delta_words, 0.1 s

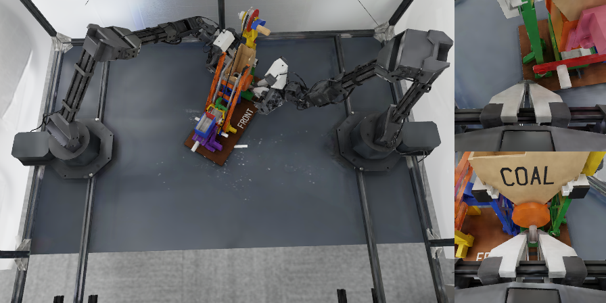R 77 898 499, -74 50 46, 53 1 85, 12. L 21 947 616, 68 65 -35, -59 20 -78, 1. Camera 968, -1 95 30, 100 1 0

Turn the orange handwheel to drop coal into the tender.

R left 7 up 2 near 7 ccw 1 close 12 L left 6 down 15 near 2 tipleft 2 close 1
